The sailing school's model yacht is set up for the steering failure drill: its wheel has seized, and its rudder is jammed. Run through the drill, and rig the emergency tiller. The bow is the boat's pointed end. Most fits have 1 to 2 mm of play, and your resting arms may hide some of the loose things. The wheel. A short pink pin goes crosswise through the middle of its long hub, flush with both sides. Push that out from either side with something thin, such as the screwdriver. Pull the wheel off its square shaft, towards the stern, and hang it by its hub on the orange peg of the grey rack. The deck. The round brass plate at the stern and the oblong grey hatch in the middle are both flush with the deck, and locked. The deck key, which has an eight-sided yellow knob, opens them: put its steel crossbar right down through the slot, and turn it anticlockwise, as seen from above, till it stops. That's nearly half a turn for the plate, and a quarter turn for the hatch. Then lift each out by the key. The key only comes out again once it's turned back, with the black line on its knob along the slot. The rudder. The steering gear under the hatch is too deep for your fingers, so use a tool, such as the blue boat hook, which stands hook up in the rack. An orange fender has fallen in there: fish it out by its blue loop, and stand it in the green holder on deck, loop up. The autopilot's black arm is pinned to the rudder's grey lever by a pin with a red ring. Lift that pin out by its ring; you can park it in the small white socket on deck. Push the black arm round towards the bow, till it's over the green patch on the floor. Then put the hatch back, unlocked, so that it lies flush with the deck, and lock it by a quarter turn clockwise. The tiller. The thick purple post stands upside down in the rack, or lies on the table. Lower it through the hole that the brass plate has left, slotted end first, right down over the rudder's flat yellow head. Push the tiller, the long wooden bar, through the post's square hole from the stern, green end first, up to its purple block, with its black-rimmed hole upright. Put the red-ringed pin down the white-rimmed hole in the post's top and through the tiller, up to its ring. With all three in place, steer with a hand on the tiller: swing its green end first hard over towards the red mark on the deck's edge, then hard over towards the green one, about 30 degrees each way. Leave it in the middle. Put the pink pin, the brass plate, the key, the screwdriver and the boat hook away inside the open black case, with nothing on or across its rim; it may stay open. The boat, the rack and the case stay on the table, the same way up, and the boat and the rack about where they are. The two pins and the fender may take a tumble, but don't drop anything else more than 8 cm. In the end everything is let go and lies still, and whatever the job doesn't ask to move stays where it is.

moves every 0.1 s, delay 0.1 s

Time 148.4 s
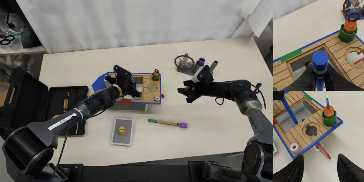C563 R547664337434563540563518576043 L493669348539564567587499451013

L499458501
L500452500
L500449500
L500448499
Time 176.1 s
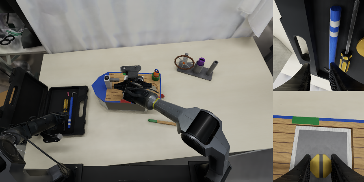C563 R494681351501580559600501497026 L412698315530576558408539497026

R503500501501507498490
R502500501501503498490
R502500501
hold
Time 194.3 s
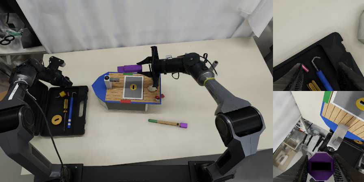C563 R502655356417550526504551414032 L414685354522595524593488464045

L560449494492457467500
L560447490489459465500
L559446488487461464500
L557445484483464463500
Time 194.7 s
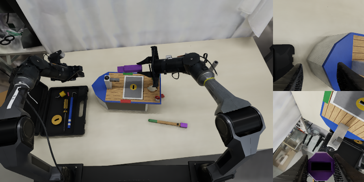C563 R502655356417550526504551414032 L433669354541585533587453513045

L556444481481467462500
L553451481478471463500
L550457481477475464500
L544470486476480468500
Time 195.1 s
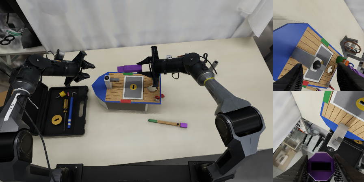C563 R502655356417550526504551414032 L451653350560571538549431553045

L540480490476483470500
L534493496477486473500
L531503501477489476500
L523508504481491481500
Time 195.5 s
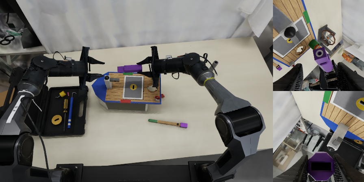C563 R502655356417550526504551414032 L465648348574557535513436576045

L518510505484493485500
L511506504490495490500
L506503504495497494500
L502501502498499497500
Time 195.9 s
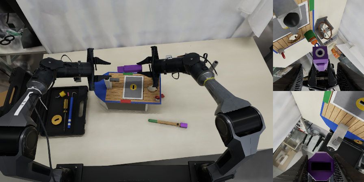C563 R502655356417550526504551414032 L471651349580550532497449586045

hold
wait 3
L503501502
L506503503
L514507505500499500500
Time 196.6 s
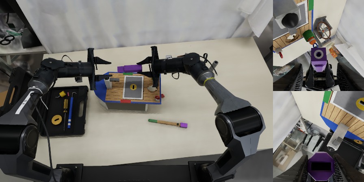C563 R502655356417550526504551414032 L471652350581549533495450587045

L520510507
L523511508
L522512509
L518509508501499501500
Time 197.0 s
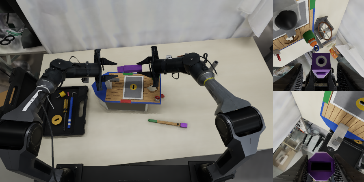C563 R502655356417550526504551414032 L477656352581549533494452587045

L514505507
L509500506
L505496505
L502494504
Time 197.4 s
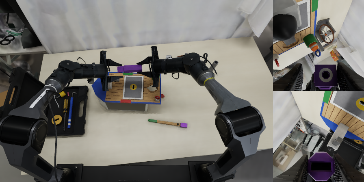C563 R502655356417550526504551414032 L481659353580551533494452588045

L501494503
L501494503
L501494503
L501495503
L501497502
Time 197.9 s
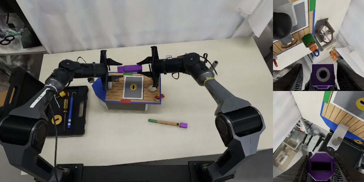C563 R502655356417550526504551414032 L482658354580550534494451587045

L501498501500500500460
L500500500500500500460
L500500500500500500470
L500501500500500500475
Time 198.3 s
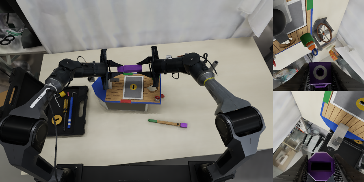C563 R502655356417550526504551414032 L482658354580550534494450587026

L500501500500500500475
L500501500500500500475
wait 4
R500500500500500500518
R500500500500500500518
R500500500500500500514
hold
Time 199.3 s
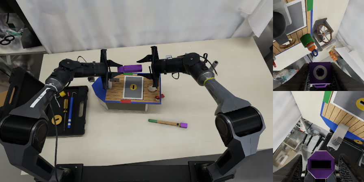C563 R502655356417550526504551414048 L482658354580550534494450587026

L500498499
L500499499
hold
R506497499
R511494498
R522489494501500500500
R533483491503500499500
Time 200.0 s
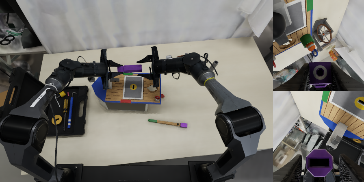C563 R502655355417549524505550414048 L482658355580550534494450587026

R542487489514496494496 L503492498501502501490
R546493489524491489500 L506486497502504503490
R547504488535485482500 L511470496506507508490
R547511488542481478500 L515457495509510512490
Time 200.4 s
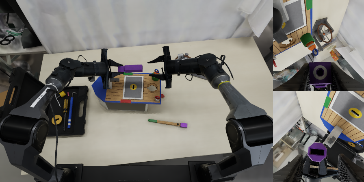C563 R515651352418550528512562423045 L483657354579551533497449586026

R546515486546478474500 L517455493513512518490
R544516484547476473500 L516460492515512522490
R542518485546475472500 L516473491518512526490
R541519487546475471500 L516483492521513529490
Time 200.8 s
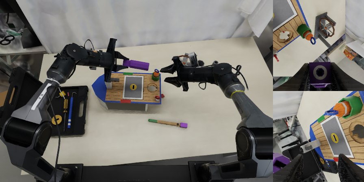C563 R529656347423554533544583467045 L489643353573562529520440577026

R540522490545475470500 L520493495525516532490
R539524492544475469500 L522499498528518534490
R538527496543474468500 L524503500530518534490
R536528498541474467500 L525502503532518535490
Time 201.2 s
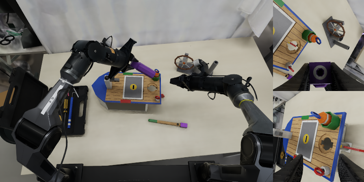C563 R541664342429559538569568524045 L498641350554577533557437553026

R532525500536476470500 L525505505531517534490
R528523501531479474500 L524507506530516534490
R521516501521486482500 L523516506527513535490
R515512502513491488500 L522523506525511535490
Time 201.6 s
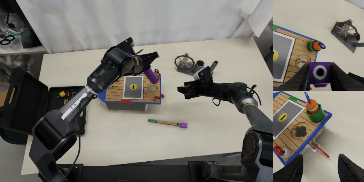C563 R550672341435563543571529564045 L508644349532582547587455519026

R509507502507497494500 L521527504522509533490
R506504502503500498500 L519529503520508530490
R505503502 L515524504517506522490
R504502503 L511519504514504515490
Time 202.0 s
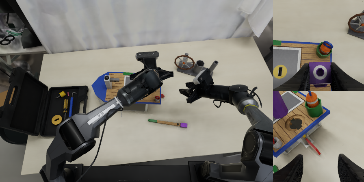C563 R552674341436563544568519571045 L516657348507579561600493498026

R504502503 L505514505509501508490
R504502502 L503511506506500503490
R503502502 L502506507505500500490
R502501501 L501502507504500499490
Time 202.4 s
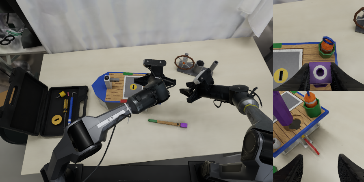C563 R553674341437563545569519570045 L517662347502576565600500497026

L502499506504501499490
L501496506503500499490
L501495506503500500490
L501494506504500500490
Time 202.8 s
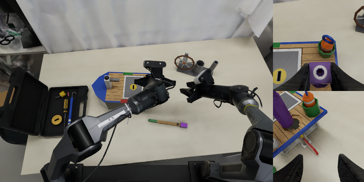C563 R553674341437563545569518570045 L517663348502576565600500497026

L500494506504500500490
L500494505503500499490
L501496503
L501497502
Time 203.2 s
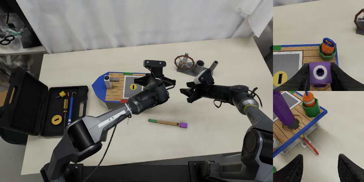C563 R553674341437563545569519570045 L517663348502575567600500497026

L501498501
hold
hold
R502501496499498498495 L500500500
R503503491499496496495 L500501500
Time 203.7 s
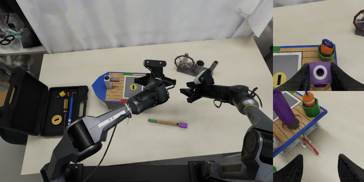C563 R553674341437563545569518570044 L518662349502574567600500496026

R507508480497491491500 L500503501
R510511469495487487500 L499505501
R509516460493482482500 L499506501
R507521455493478480500 L499507500500499501490
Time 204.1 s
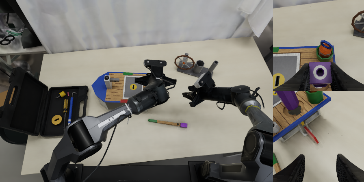C563 R556678336440571538564513575041 L518662349504574568600499496026

R505530451493475477500 L498507500
R503536450493473475500 L498507499
R500543450494470473500 L498507499
R500547452496468472500 L498507499
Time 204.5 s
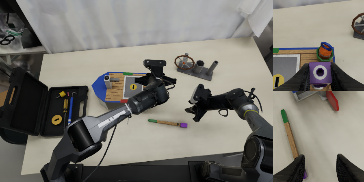C563 R558690318455588515542506591041 L518662350503573568600498497026

R501540462498473476500 L498508499
R502530472499478481500 L498509499
R502515487500487488500 L499509499
R502506495501494494500 L500509500
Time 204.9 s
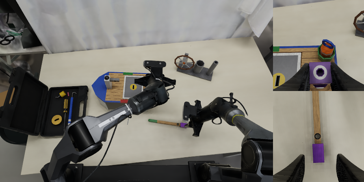C563 R558701307471596503519502598041 L518664349502574568600499497026

R502502499501498497500 L500509501
L501510501
L501513500
L501515500
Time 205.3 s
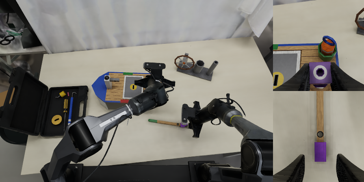C563 R558702306474596503516501599041 L518667349502574568600500497026

L501517500
L501519501
L500514501
L500510500
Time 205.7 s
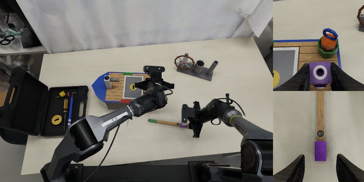C563 R559702306475597503516501599041 L518673349502574568600500497026

L500505500
hold
hold
hold
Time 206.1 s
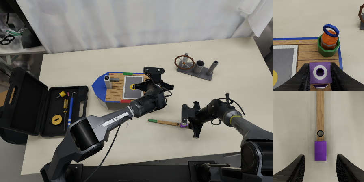C563 R559702306475597503516501599041 L518674349502573568600499497026

hold
L500502500
L500505500
L500507500
L500509500
L500509500
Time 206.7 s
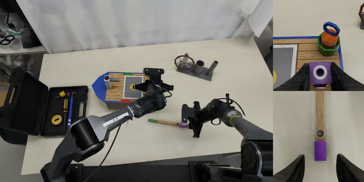C563 R559702306475597504516500599041 L518676349502573568600499497026

L501509500
L501509500
L500509500
L500508501
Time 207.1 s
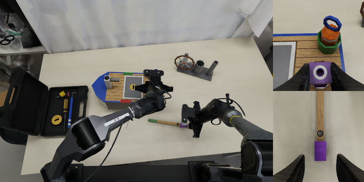C563 R559702306475597504516500599041 L518679349502574568600499498026

L500506501
L500503500
hold
hold
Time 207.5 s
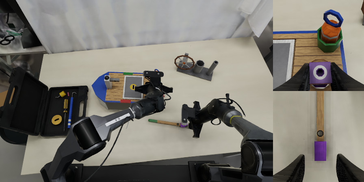C563 R559702306475597504516500599041 L518681349502574568600500497026

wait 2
R500504500 L499499501500501500490
R500507500 L499499502500502500490
R500515500 L499500501500506500490
R499523500 L500500500500508500490
R497526500499500500500 L500500501500510500490
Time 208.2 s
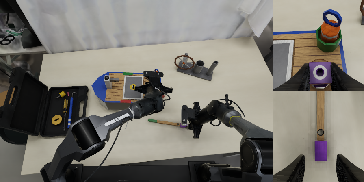C563 R559704306475597504515500599041 L518681349504573568600499494026

R496525501 L500500501500510500490
R496521501 L500500501500511500490
R495519500 L500500501500511500490
R495515500 L500500501500510500490
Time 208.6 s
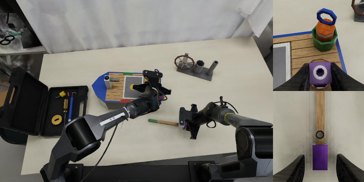C563 R558712307476597504515500599041 L518681349513573567598499482026

R496512500 L500500501500509500490
R497508500 L500500501500506500490
R498506499 L500500501499504500490
R498504498
